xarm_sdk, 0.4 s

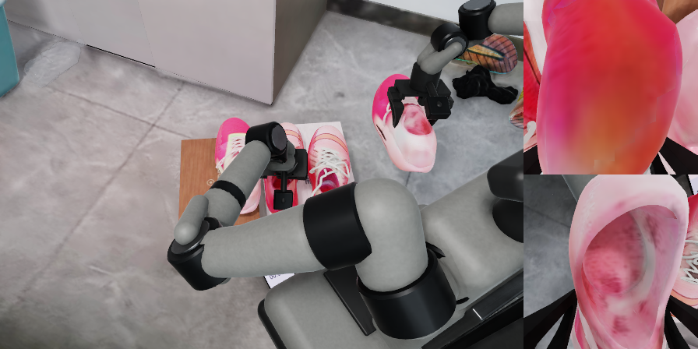R 310 -231 339, -24 14 -96, 47 88 1, 77. L 421 40 202, 32 -16 -93, 52 85 3, 66. Camera -66 379 1077, 48 -28 -83, -50 -87 0
right.set_servo_cartesian([309.8, -231.3, 339.4, 179.4, -16.4, 152.3])
right.set_gripper_position(725)
left.set_servo_cartesian([421.4, 39.6, 201.8, 178.1, 20.9, 147.8])
left.set_gripper_position(626)

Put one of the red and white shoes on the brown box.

right.set_servo_cartesian([309.9, -231.3, 339.5, 179.3, -16.4, 152.2])
right.set_gripper_position(523)
left.set_servo_cartesian([418.4, 37.6, 281.8, 178.1, 21.0, 147.7])
left.set_gripper_position(414)
